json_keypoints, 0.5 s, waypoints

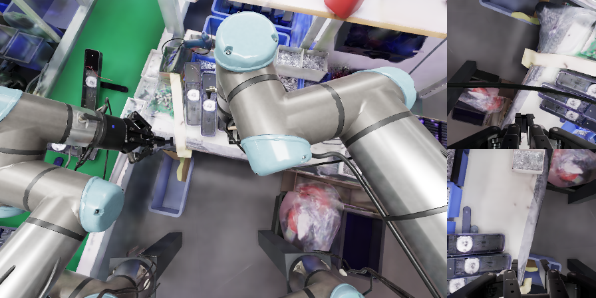R 465 -29 248, 1 0 -100, -100 -1 -1, 33. L 432 172 235, 8 -55 -83, 99 12 2, 10. Camera 283 8 746, 24 -3 -97, -2 -100 2
{"right": {"points": [464.3, -28.2, 367.9, 491.4, -28.3, 248.1, 438.6, -29.1, 247.8]}, "left": {"points": [422.0, 237.6, 335.3, 446.4, 173.8, 235.5, 416.7, 170.3, 235.0]}}

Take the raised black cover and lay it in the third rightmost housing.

{"right": {"points": [410.6, -155.9, 419.0, 435.1, -167.4, 299.0, 386.6, -145.1, 298.9]}, "left": {"points": [319.6, 365.7, 322.9, 332.7, 321.3, 211.7, 312.7, 321.6, 211.0]}}
